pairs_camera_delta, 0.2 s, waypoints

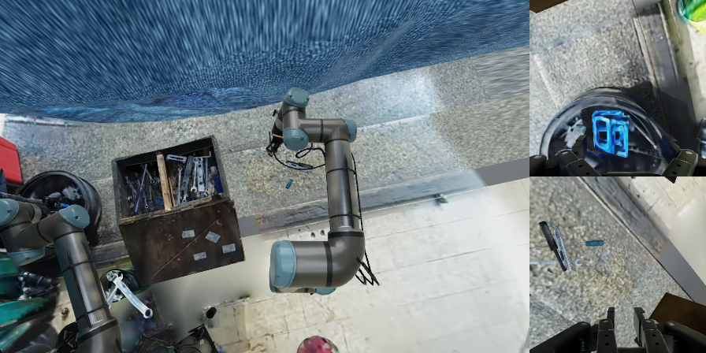R 33 -101 1144, -23 48 85, -56 65 -52, 26. L -795 161 1076, -20 21 96, -12 96 -24, 87. Camera 1347, -1 -24 -97

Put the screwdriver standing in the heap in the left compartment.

R: position x=+85 y=-1 z=+81 rotation rx=-1.6 ry=-4.8 rz=-12.6 grip=+1 | L: position x=+0 y=+0 z=+0 grip=+1
